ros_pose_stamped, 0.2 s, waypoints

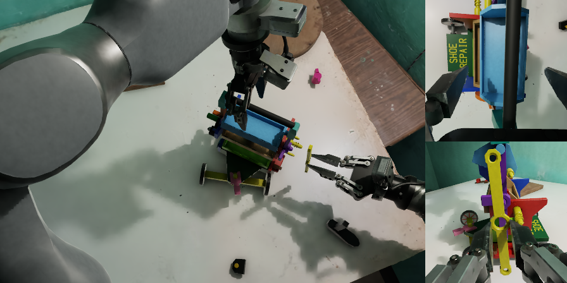R 428 -54 142, 33 93 -18, 94 -33 5, 22. L 488 84 243, -27 -17 -95, -91 37 19, 84. Camera 183 140 922, 33 2 -94, 6 -100 0
right_pose: {position: {x: 0.4280, y: -0.0542, z: 0.1419}, orientation: {x: -0.617, y: -0.457, z: -0.533, w: 0.356}}
right_gripper: {position: 0.0218}
left_pose: {position: {x: 0.4883, y: 0.0837, z: 0.2426}, orientation: {x: 0.559, y: -0.813, z: -0.008, w: 0.163}}
left_gripper: {position: 0.0836}

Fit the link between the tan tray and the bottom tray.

right_pose: {position: {x: 0.4360, y: -0.0536, z: 0.1310}, orientation: {x: -0.617, y: -0.451, z: -0.536, w: 0.359}}
right_gripper: {position: 0.0000}
left_pose: {position: {x: 0.4885, y: 0.0833, z: 0.2432}, orientation: {x: 0.558, y: -0.814, z: -0.009, w: 0.160}}
left_gripper: {position: 0.0840}
